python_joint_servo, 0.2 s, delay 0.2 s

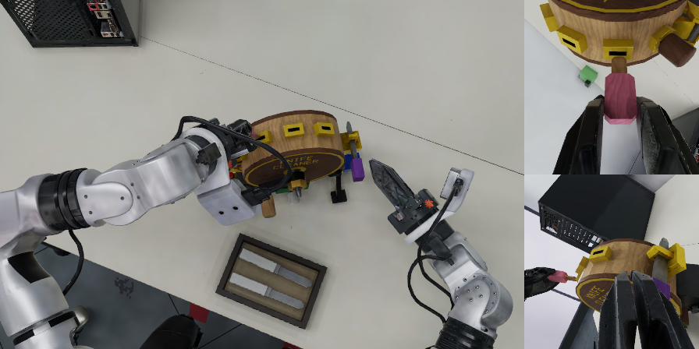R joints -52 -39 5 37 85 58 35, 399 -88 182, 52 85 2, 42 -24 -87, 0. L joints -97 68 -60 -18 15 11 -76, 352 95 248, 67 -13 -73, -44 72 -54, 22. Camera 105 -38 942, 28 11 -95, 37 -93 0
right.servo_j([-0.905, -0.685, 0.083, 0.648, 1.482, 1.016, 0.603])
right.gripper.move(0.000)
left.servo_j([-1.690, 1.184, -1.041, -0.312, 0.255, 0.197, -1.323])
left.gripper.move(0.022)

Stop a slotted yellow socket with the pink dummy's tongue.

left.servo_j([-1.676, 1.152, -1.066, -0.318, 0.286, 0.234, -1.303])
left.gripper.move(0.000)
